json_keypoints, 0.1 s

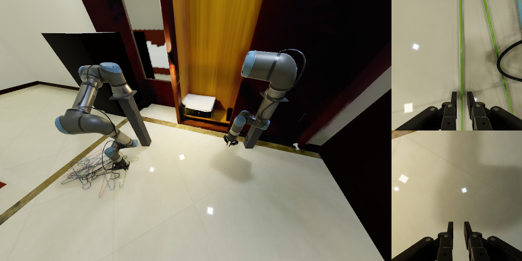R -233 -292 293, 10 4 -99, -51 -85 -8, 20. L -352 723 17, 0 -1 -100, -24 97 -1, 19. Camera -891 -8 1075, 73 2 -68, 3 -100 0
{"right": {"points": [-245.1, -296.7, 411.9, -222.4, -275.4, 294.3, -242.9, -309.4, 290.9]}, "left": {"points": [-352.1, 723.9, 137.2, -356.7, 742.4, 17.1, -347.2, 704.1, 17.3]}}

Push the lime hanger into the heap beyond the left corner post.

{"right": {"points": [-245.1, -296.6, 411.9, -222.3, -275.3, 294.3, -242.9, -309.5, 290.9]}, "left": {"points": [-351.4, 723.8, 135.8, -356.1, 742.5, 15.7, -346.4, 703.9, 16.0]}}
